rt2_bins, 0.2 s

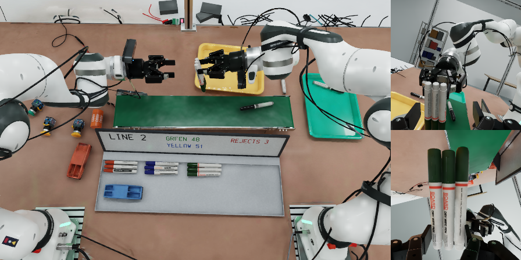R 576 -47 250, 1 97 -26, -97 7 25, 50. L 552 54 272, 0 -100 1, -94 0 35, 76. Camera 7 3 1092, 34 -3 -94, -1 -100 3

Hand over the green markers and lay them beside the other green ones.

0 125 132 142 150 135 127 226 128 128 128 128 128 128 37
